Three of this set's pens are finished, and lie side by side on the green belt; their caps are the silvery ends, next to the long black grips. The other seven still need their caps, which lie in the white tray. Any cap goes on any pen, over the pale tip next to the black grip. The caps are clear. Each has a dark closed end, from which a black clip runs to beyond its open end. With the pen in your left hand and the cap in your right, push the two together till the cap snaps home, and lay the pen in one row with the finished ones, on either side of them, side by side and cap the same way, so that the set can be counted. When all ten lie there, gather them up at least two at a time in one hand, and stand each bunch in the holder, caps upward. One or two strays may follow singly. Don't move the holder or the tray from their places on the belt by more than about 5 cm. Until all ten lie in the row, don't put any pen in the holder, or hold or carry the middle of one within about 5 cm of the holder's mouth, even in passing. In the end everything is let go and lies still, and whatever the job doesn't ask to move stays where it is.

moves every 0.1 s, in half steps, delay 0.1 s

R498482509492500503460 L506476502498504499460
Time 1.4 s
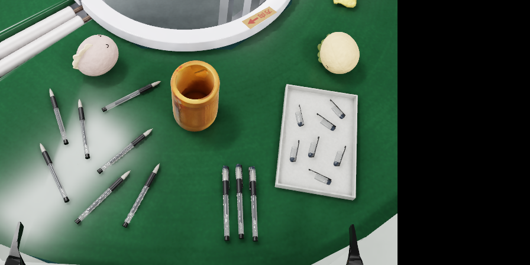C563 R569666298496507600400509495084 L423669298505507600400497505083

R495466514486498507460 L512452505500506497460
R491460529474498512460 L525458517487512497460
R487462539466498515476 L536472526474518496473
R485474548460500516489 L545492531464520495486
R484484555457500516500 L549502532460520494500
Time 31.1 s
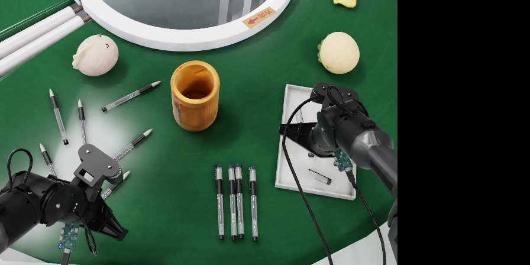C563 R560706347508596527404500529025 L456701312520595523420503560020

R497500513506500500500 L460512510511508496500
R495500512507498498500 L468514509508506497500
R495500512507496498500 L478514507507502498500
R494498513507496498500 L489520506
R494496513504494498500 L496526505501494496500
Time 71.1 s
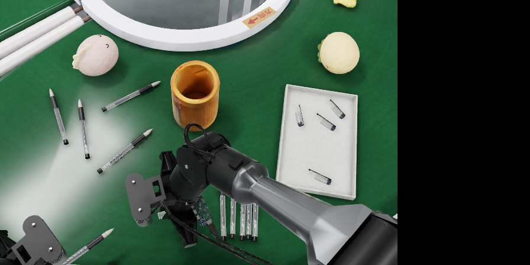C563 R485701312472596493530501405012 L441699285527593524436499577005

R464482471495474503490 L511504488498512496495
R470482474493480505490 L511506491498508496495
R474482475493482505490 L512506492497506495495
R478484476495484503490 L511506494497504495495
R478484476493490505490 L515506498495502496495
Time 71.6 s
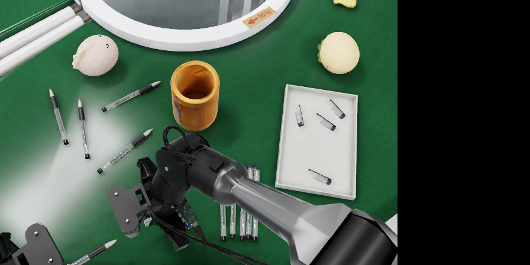C563 R480701309473596489544502410012 L441699283529593523444497583005

R478482476493494505490 L520506504495498496495
R484482478493496505490 L519506506497496495495
R483482477492498503490 L518504513497494495495
R481482476492500503490 L520504517498494496495
R484482478492500503490 L518504516498494496495
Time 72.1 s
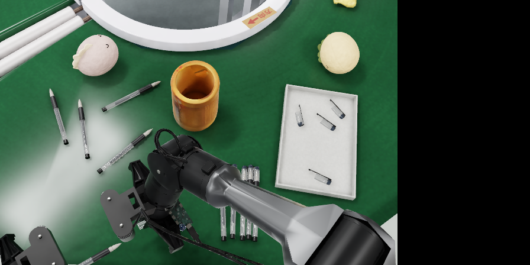C563 R477701308473596488547502412012 L443698282530593522446497584005

R487484478492500503490 L517504517498494496495
R489482480492500503490 L515502519498494496495
R490482481492500503490 L514502517498494496495
R493482483493502505490 L511502518498494496495
R495482485493502505490 L510502516500496497495
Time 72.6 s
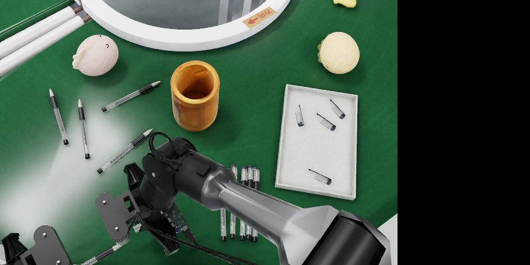C563 R476701307473596488548502412012 L444699283530593522446498584005

R495482485493502502490 L510502516
R495482485493502502490 L510500516
R495484488495502503490 L509500514500496497495
R495486490 L508500507
R495488493 L506500502
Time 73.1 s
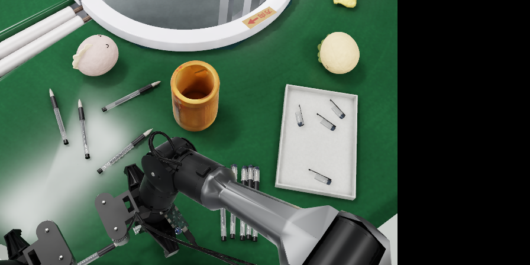C563 R476701306473595486547500412012 L445699284530593522445498583005

R498492496
R500496497
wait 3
R498500499 L502500501
R495500496 L503498503
R494500498 L505498504
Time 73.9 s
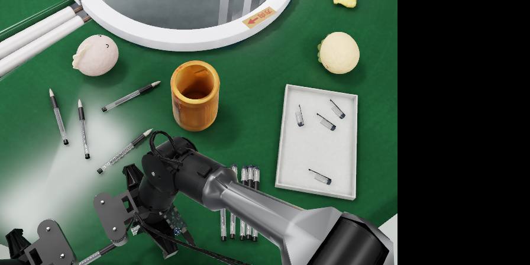C563 R475699305472595485547500412012 L445699285530593522444499583005

R494500498 L506500505
R494500498 L503500505
R494500500 L502500504
R494502500
hold
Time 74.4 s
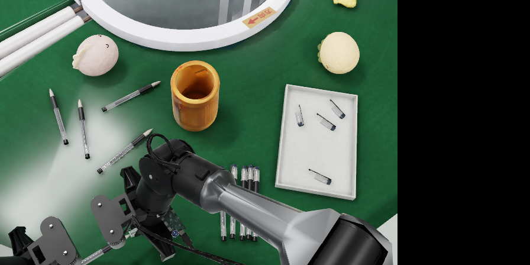C563 R474699304472595485547500412012 L447699285531593522444499583005

L500500500
hold
R499502502 L500500503
R497502500
R496504499 L502500504
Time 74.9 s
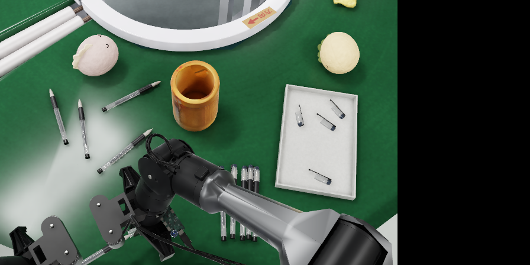C563 R474699304472595485547501412012 L447699286531593522444499583005

R493504496 L505502504
R491504495498494499490 L508500507
R488506495498488499490 L509500508
R488504495500484500490 L509500508
R488504495500484500490 L510500506
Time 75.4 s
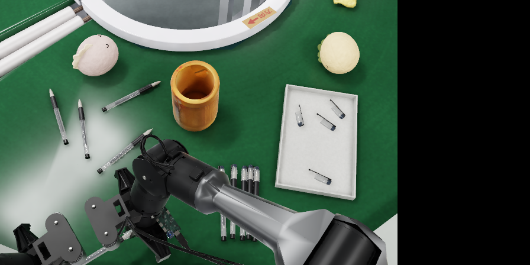C563 R472699303473595484549500413012 L448699287531593522444499583005

R490502496502488501490 L508500507
R488500495502492501490 L508498507
R490500496 L505498504
R491498498 L503496505
R490498499 L503496505
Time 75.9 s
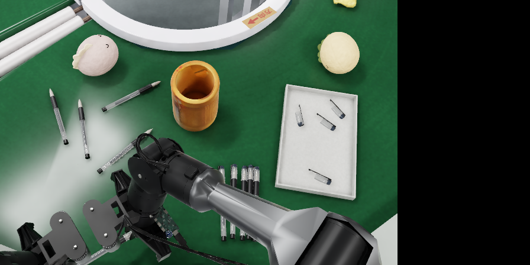C563 R472699303475595482553498415012 L449699287530593521443500582005

R490498496 L503496505
R490496496 L503496505
R491498498 L502496504
R493498496 L502496504
R493498496 L503496503
R493498496 L503496503
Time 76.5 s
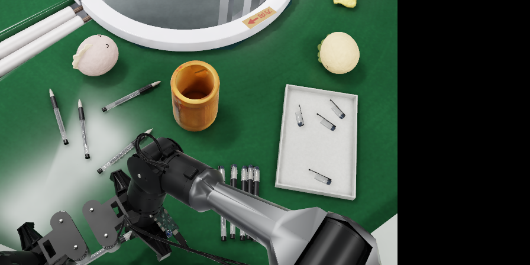C563 R472699303475595482555499416012 L449699287530593521444499583005

R493498496 L503498503
R494498498 L503498503
R494498498 L503496503
R494498498 L503498503
R494498498 L503498503
R496498499 L503498503
R496498499
R496498499 L503498503
R496498499
R496498499
R496498499 L502498504
R499498502500502503514 L499498502
R503498503500502503514 L496498499
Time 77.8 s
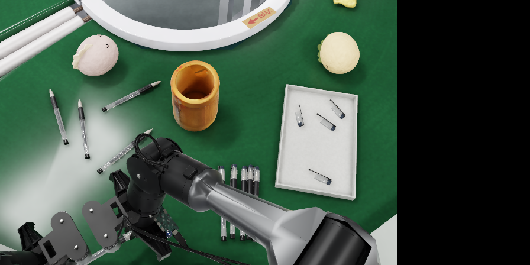C563 R472700303475595482555499417013 L449699287530593521444499583005

R515490510500502503511 L496498499
R540486527 L491508489
R574488546501508493500 L501512490490492499495
R599494557501514490500 L511510494489484498495
R599502551499516489500 L512510495489482498495
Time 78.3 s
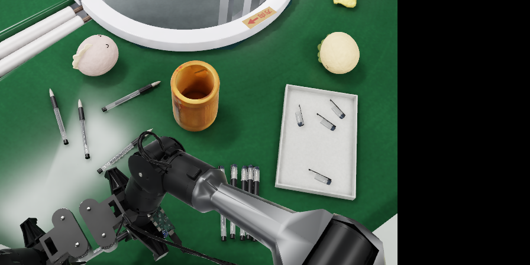C563 R471696303469594483555503416025 L452697289532591525444498582005

R603508550498518487500 L521512500487476499495
R607512551498522487500 L527514502489474501495
R614516554498524487500 L533514508489470501495
R597516544498520487500 L520512507490476502495
R597518544499520489500 L522512508493476505495
